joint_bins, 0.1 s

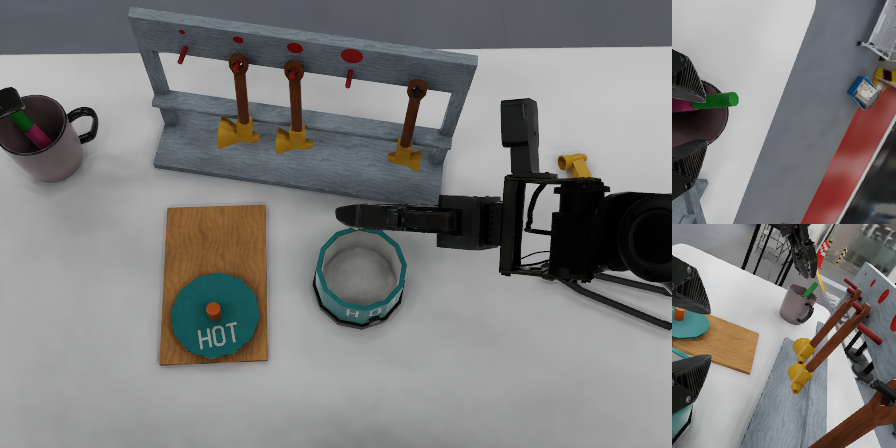R joints -46 -48 58 -86 -101 39 13, 489 -45 130, 27 85 -45, 37 -52 -77, 40. L joints -65 63 -77 -77 119 23 16, 627 369 131, 68 -20 -70, 19 -88 43, 35. Camera 147 2 865, 41 -4 -91, -2 -100 3

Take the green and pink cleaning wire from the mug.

128 128 128 128 128 128 128 107 127 128 128 131 129 130 127 96
